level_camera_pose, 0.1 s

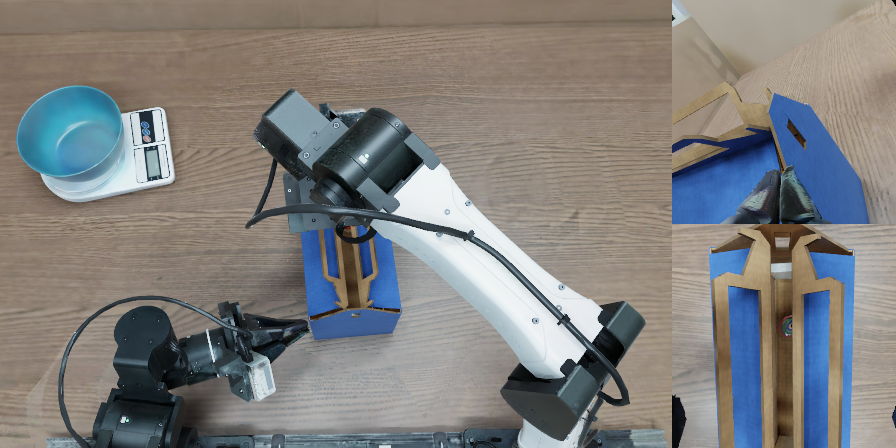R 6 640 273, -3 95 32, 99 -1 10, 90. L -55 704 130, 94 13 30, 19 54 -82, 0. Camera 900, -1 93 36, 100 1 0
R501660318497595532599499510090 L486676282594513530519554418000

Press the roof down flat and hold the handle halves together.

R501660318497595532599499510091 L487676282595514527516554417001
